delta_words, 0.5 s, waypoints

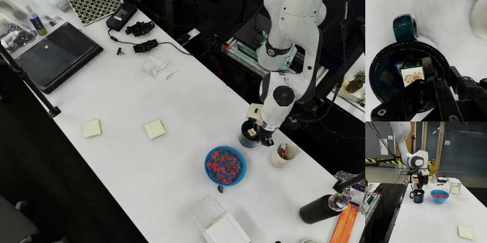R 325 1099 484, 0 100 0, 34 0 -94, 15. Camera 1188, 0 89 46, 100 0 0

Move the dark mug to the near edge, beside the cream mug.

R down 1 tipaway 0 open 25
